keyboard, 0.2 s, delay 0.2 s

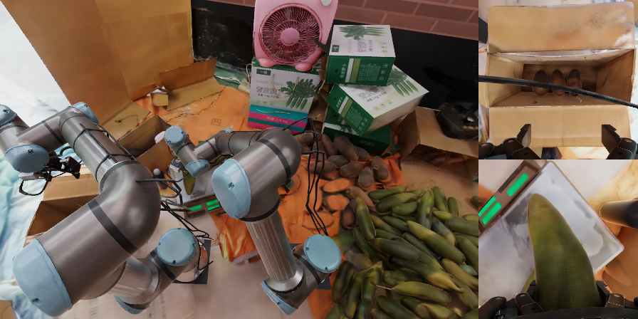R -205 1006 630, 2 97 25, -91 -8 41, 72. L -593 791 427, 0 100 -1, -99 0 -14, 88. Camera 1211, 2 84 54, 100 -2 0

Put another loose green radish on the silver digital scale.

R> a9 f24 w4 x37
